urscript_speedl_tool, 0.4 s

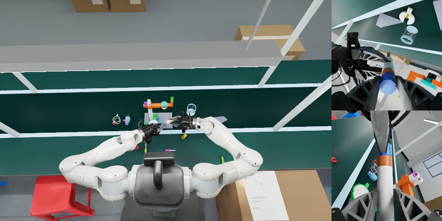R 23 1130 576, -93 27 24, -6 -77 64, 22. L -34 1103 538, 76 32 57, -65 47 60, 21. Camera 1395, -1 86 50, 100 1 0

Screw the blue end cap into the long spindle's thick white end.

speedl(in_tool([0.002, 0.001, 0.000, -0.01, 0.01, -0.01]), a=5) # right
rq_move(129) # right
speedl(in_tool([0.000, 0.000, 0.000, 0.02, 0.00, -0.06]), a=5) # left
rq_move(255) # left
